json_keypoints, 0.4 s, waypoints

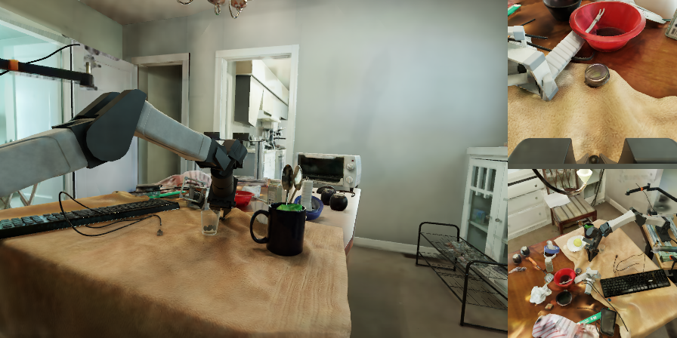R 612 232 22, 49 62 -61, 73 -68 -9, 11. Camera 177 -388 235, 67 74 -9, 74 -67 5
{"arm": {"points": [552.8, 158.3, 95.2, 600.6, 242.9, 23.1, 623.2, 221.9, 20.1]}}

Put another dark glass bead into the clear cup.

{"arm": {"points": [540.0, 156.1, 166.8, 602.5, 233.2, 98.5, 616.4, 218.8, 97.9]}}
